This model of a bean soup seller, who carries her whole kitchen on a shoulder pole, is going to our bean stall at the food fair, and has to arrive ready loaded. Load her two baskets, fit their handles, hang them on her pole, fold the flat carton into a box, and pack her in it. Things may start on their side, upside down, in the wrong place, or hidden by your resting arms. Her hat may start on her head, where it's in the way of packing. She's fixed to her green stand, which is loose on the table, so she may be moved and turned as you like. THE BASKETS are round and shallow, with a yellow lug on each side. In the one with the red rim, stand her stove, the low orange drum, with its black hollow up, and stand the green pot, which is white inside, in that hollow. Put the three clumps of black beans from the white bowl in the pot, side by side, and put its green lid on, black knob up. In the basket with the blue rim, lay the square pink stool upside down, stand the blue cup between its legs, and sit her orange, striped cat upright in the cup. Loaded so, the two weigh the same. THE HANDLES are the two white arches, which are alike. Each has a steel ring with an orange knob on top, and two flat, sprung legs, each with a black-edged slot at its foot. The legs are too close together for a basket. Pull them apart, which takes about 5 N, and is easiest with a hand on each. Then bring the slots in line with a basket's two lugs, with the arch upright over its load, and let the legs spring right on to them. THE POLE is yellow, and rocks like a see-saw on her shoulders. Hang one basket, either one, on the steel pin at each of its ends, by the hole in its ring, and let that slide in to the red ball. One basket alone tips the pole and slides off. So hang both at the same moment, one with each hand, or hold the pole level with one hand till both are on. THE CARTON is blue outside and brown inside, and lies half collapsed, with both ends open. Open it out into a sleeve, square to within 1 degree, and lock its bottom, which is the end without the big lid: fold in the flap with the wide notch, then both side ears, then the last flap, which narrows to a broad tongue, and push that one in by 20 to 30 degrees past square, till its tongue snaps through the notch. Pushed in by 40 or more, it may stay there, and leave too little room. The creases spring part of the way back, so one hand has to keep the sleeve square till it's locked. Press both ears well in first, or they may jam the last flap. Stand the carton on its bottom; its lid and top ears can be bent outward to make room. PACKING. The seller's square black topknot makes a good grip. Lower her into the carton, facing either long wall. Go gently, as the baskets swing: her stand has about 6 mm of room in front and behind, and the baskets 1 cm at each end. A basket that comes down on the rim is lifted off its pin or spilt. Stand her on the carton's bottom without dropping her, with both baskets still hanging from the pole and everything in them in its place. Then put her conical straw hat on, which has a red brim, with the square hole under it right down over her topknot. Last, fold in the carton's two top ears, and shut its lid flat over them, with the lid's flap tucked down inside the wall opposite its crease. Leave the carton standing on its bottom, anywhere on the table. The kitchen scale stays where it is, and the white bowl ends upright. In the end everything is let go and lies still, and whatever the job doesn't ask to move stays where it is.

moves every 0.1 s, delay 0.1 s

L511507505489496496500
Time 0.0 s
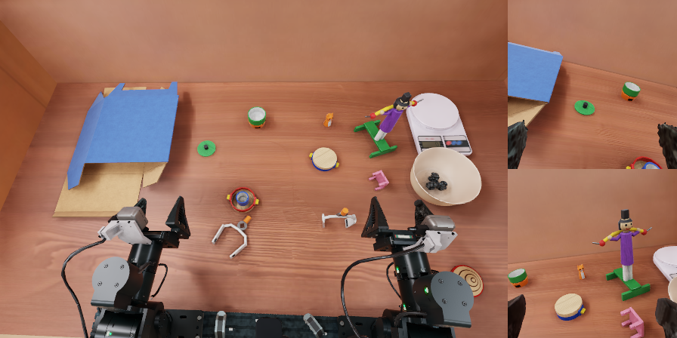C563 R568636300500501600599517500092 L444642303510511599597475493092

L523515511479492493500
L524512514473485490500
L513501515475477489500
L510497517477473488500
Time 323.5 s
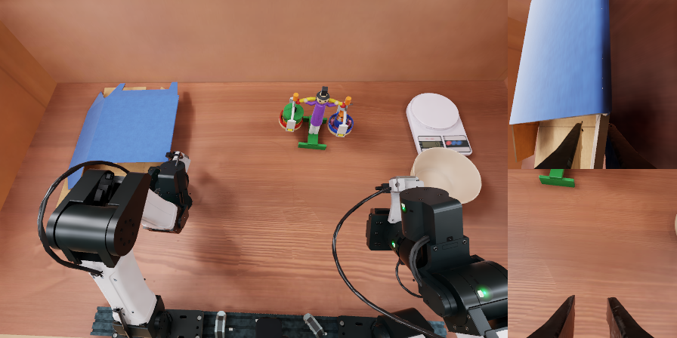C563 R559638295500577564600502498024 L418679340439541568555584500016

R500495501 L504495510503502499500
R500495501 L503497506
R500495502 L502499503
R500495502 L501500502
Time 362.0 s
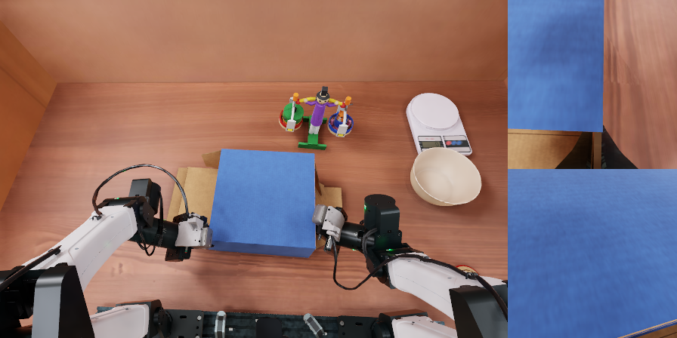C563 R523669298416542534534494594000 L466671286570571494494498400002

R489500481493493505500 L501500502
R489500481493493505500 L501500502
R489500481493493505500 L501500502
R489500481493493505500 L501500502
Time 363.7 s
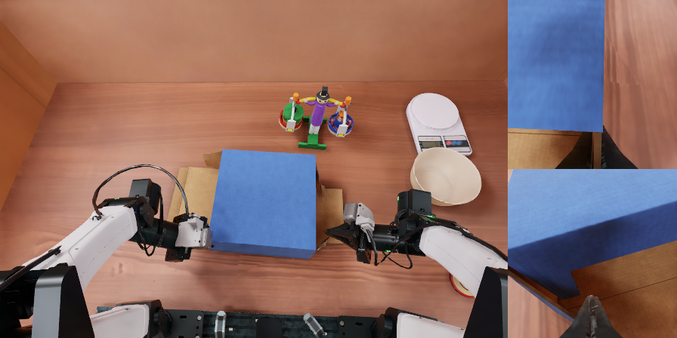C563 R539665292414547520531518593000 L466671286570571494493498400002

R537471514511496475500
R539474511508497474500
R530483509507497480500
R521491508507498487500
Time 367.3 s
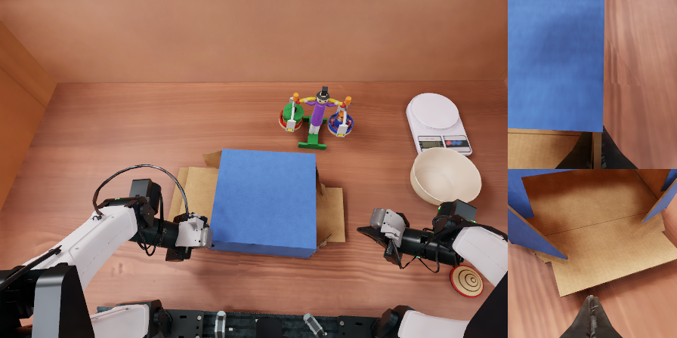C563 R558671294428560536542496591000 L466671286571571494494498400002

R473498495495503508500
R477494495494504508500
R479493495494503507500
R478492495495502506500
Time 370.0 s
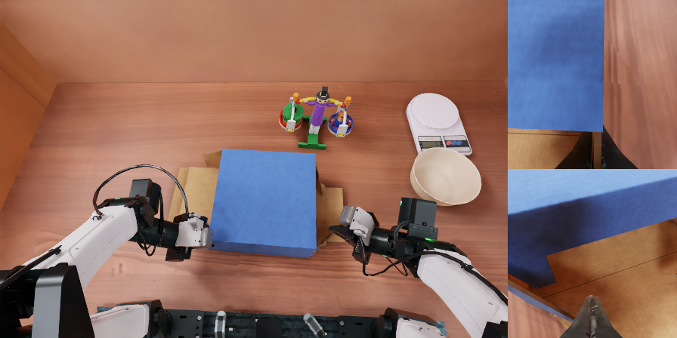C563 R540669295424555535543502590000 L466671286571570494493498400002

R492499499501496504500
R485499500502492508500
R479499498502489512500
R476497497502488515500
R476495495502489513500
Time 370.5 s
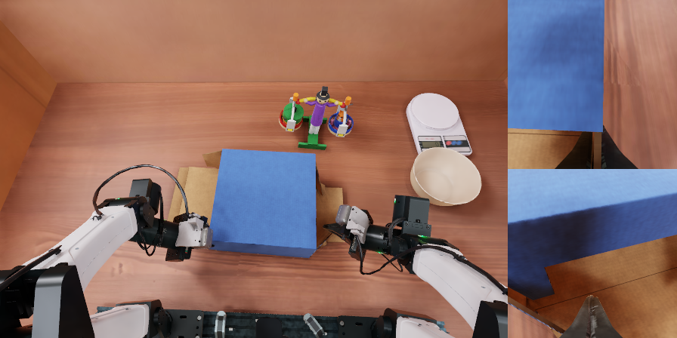C563 R537670296420550532537500593000 L466671286571570494493498400002

R476496492500491511500
R477498489497495508500
R479500489495498506500
R481501488493500505500
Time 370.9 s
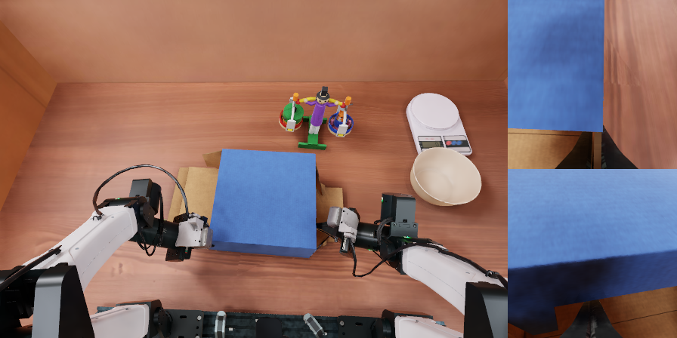C563 R530669296414542528529495596000 L466671286571570494493498400002

R480499489493500505500
R484497489493499505500
R483498486491497505500
R482498484492496506500
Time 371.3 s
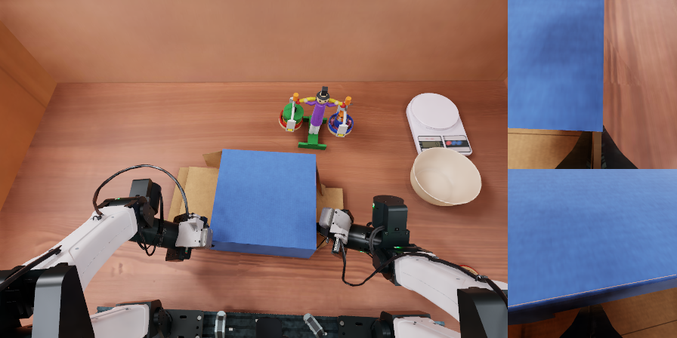C563 R526670297415543532533495594000 L466671286571571494493499400002

R480498483493495506500
R484499483493495506500
R484500481492494505500
R484501479492494505500
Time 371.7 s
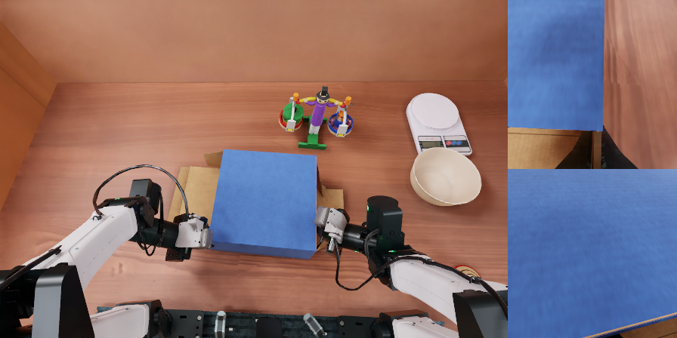C563 R524669297416542534534494594000 L466671286571571494492499400002

R482502478492493505500
R481502477491493505500
R482503476490492505500
R483503476490491506500
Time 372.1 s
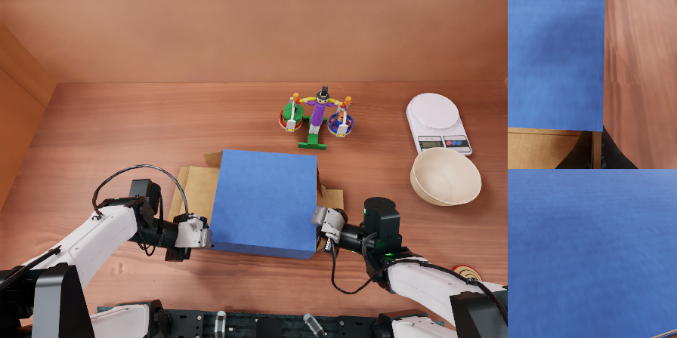C563 R523669298417542537537492593000 L466671286570571494493499400002

R483502475490490506500
R483502474490490506500
R483502474490489506500
R483502474490489506500
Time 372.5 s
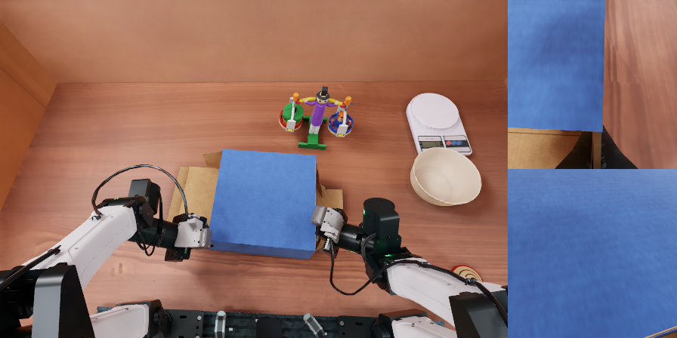C563 R523669298418542538538492592000 L466671286570571494493499400002

R483502474491489506500
R483502474491489506500
R483502474491489506500
R483502474490489506500 L502499501
R483502473490489506500
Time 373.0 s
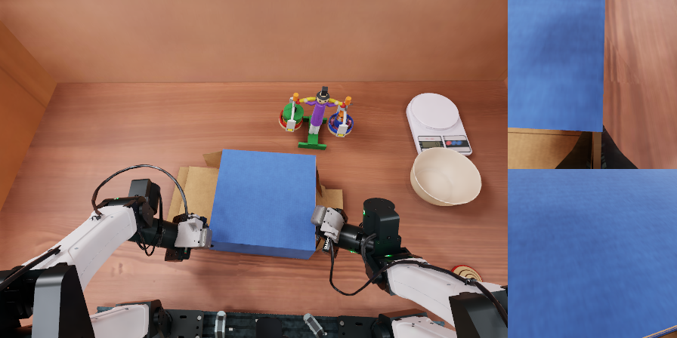C563 R523669298418542538538492592000 L466671286570571494493499400002

R495502477491489506500
R506502481491489506500
R517500486492489506500
R525499494497491505500
R528492499504492504500
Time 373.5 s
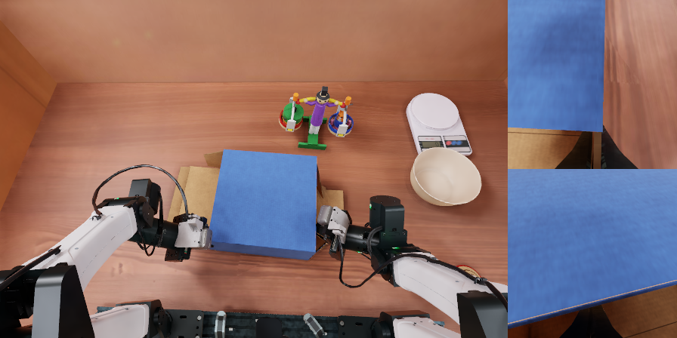C563 R527671295415545529535506593000 L466671286570571494492499400002

R531485506510493504500
R532475511514494498500
R532470514515493491500
R532468514514493484500
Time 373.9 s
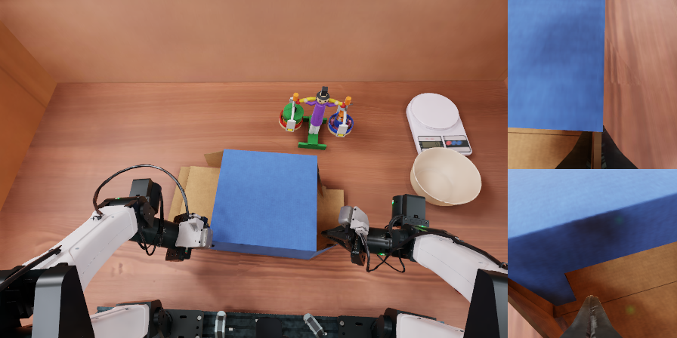C563 R537668292414546522533517593000 L466671286571571494492499400002

R536470515513494479500
R538473512510495476500
R539476510506496474500
R529485509506497480500
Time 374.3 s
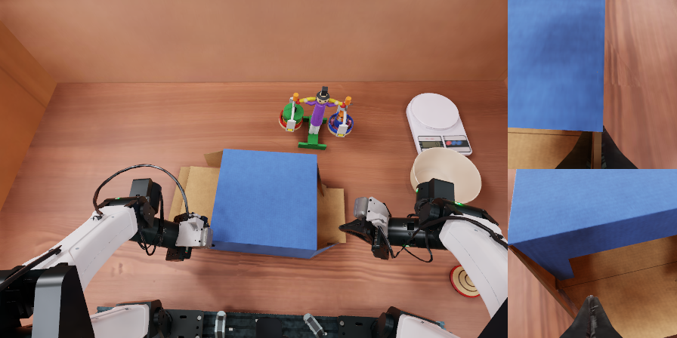C563 R545658293422559519530510595000 L466671286571570494493499400002

R520493508505498487500
R512498504503499494500
R509497504503500497500
R507496506503501498500
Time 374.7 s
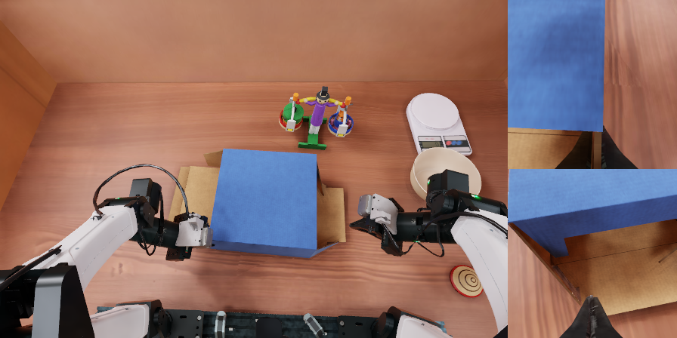C563 R550656293429568518529504596000 L466671286571570495493499400002

R506495505
R506495505
R505495505
R505495505
R505495505
R505495505
R505495505
R505495505
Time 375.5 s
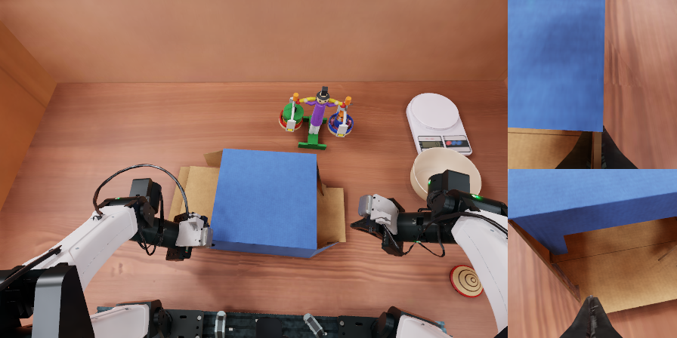C563 R550656293430569518529504596000 L466671286571570495493499400002

R505495505
R503495504
R501497502
R501498501
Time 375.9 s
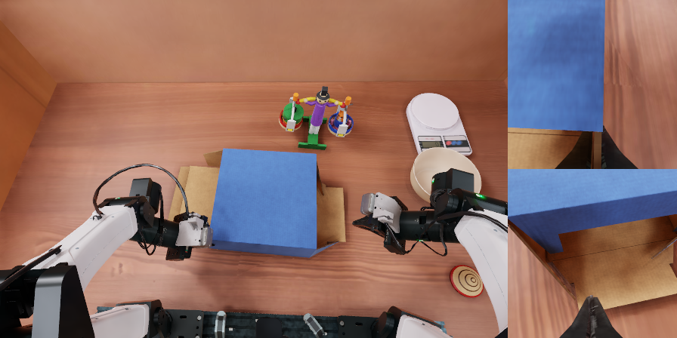C563 R551656294430569520530502595000 L466671286571570495493499400002

R501498501
R501498501
R501498501
hold
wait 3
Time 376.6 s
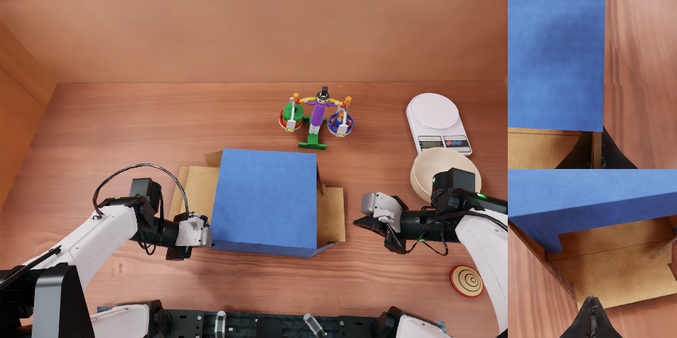C563 R551655294431569521530501595000 L466671286571570495493499400002

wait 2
R507513498501504505500
R515525497503508509500
R512528493502507511500
R504532490501506514500
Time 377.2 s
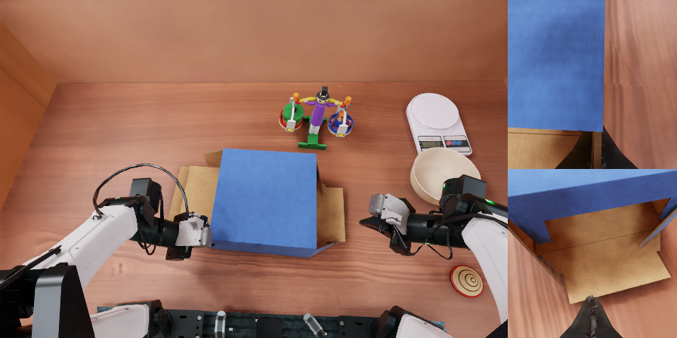C563 R556659295431567527536500593000 L466671286571570495493499400002

R502533492504506515500
R487535492502504513500
R472532493501501510500
R462517493498500509500
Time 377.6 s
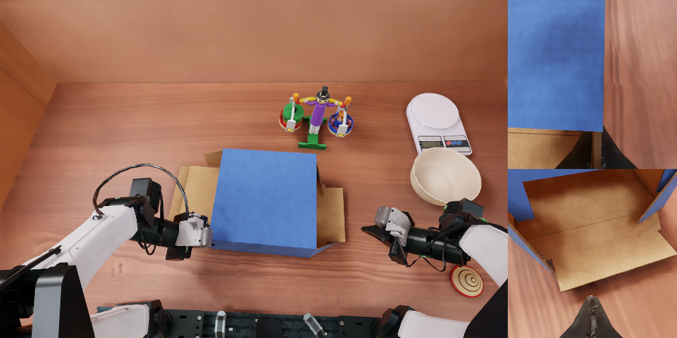C563 R560669294429561535542497591000 L466671286571571495493499400002

R458507489493501510500
R462497490492502509500
R468492491492503508500
R473493491492503508500
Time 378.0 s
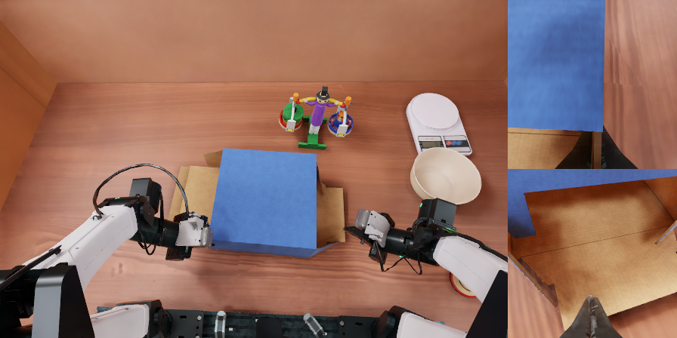C563 R550672295427558536540493591000 L466671286571571495493499400002

R480498490492503507500
R482500490492502506500
R483500490493501505500
R484500490494500505500
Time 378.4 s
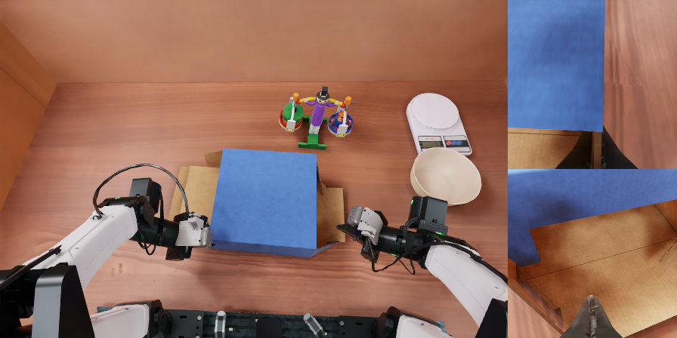C563 R545670296426557537542496591000 L466671286571571495493499400002

R485501490495500504500
R485501490495500503500
R485501490495500503500
R488503491495501502500
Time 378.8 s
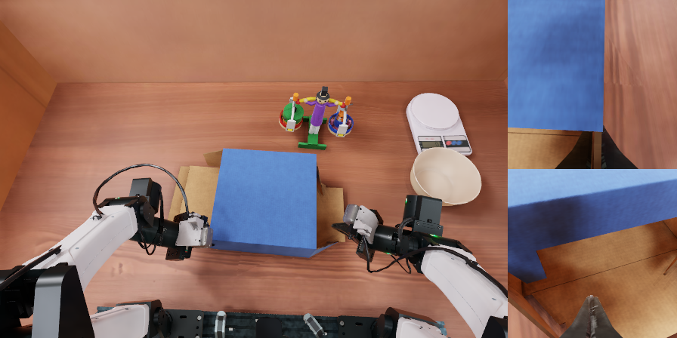C563 R542668296425555536542497591000 L466671286571571495493499400002

R492506490494501502500
R494508490495500502500
R495508490495500501500
R495508490496500501500
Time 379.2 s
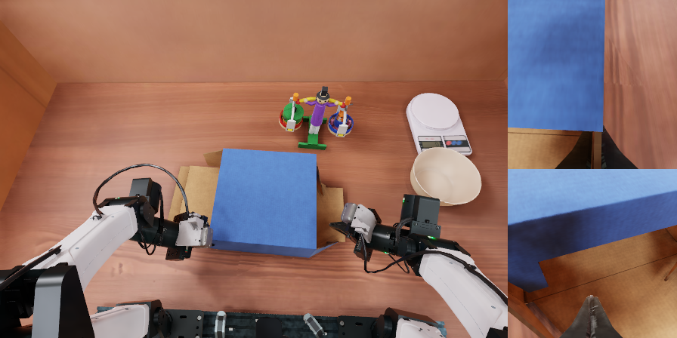C563 R541667296425555537543498590000 L466671286571571495493499400002

R495508490496499501500
R494508490496499501500
R494507490496499501500
R495507490496499501500
R495507490496499501500
R495507490497499501500
R495507491497499501500
R495507490496499501500
R495507490496499501500
R495507491497499501500
R495507491497499501500
R495507490496499501500
R495507490496499501500
R495507491497499501500
R495507491497499501500
R495507490496499501500
R495507490496499501500
R495507491497499501500
R495507491497499501500
R495507490496499501500
R495507490496499501500
R501505486495493496500
R507503483494488490500
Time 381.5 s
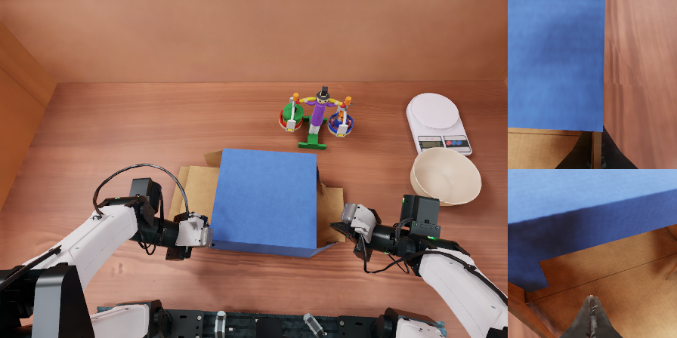C563 R541668295425556535543501590000 L466671286571571495493499400002

R514497489499482485500
R520495496505480483500
R521498494505478482500
R520501491504478481500
